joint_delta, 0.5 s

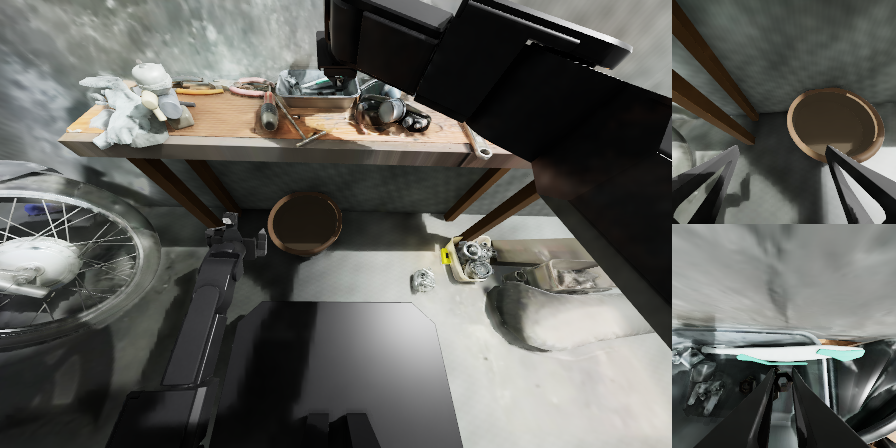R joints -82 4 78 -64 -70 -54 66, 758 11 43, 57 5 -82, 8 -100 -1, 19. L joints -16 -10 3 106 0 1 -32, 477 280 -233, 86 11 -51, 2 -98 -17, 99. Torso joints 260. Base. Camera 218 21 267, 50 -2 -87, 0 -100 3

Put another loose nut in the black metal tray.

R503496500506500504499515 L500500500500500500500499 B500500500
